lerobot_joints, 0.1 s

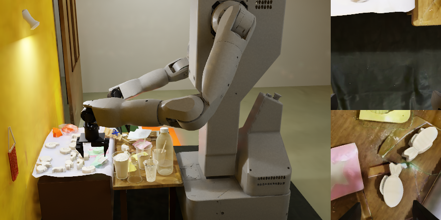R joints -12 -36 28 76 25 23 83, 462 -250 106, -26 44 -86, 85 52 1, 48. L joints 33 38 -48 -80 -27 23 77, 594 209 202, -1 -17 -98, -100 5 0, 90. Torso joints -560. Base. Camera 448 1697 940, -10 -93 -34, -99 11 0
{"right_j1.pos": -12.1, "right_j2.pos": -35.6, "right_j3.pos": 28.5, "right_j4.pos": 76.1, "right_j5.pos": 24.6, "right_j6.pos": 23.1, "right_j7.pos": 83.1, "right_grip.pos": 54, "left_j1.pos": 32.9, "left_j2.pos": 37.7, "left_j3.pos": -47.8, "left_j4.pos": -79.9, "left_j5.pos": -27.3, "left_j6.pos": 23.5, "left_j7.pos": 77.0, "left_grip.pos": 99, "t1.pos": -560.2, "forward.pos": 0.0, "left.pos": 0.0, "turn_left.pos": 0.0}

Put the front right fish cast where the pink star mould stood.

{"right_j1.pos": -12.0, "right_j2.pos": -39.1, "right_j3.pos": 29.6, "right_j4.pos": 78.7, "right_j5.pos": 22.5, "right_j6.pos": 21.8, "right_j7.pos": 83.2, "right_grip.pos": 56, "left_j1.pos": 32.9, "left_j2.pos": 37.7, "left_j3.pos": -47.8, "left_j4.pos": -79.9, "left_j5.pos": -27.3, "left_j6.pos": 23.5, "left_j7.pos": 77.0, "left_grip.pos": 100, "t1.pos": -560.2, "forward.pos": 0.0, "left.pos": 0.0, "turn_left.pos": 0.0}
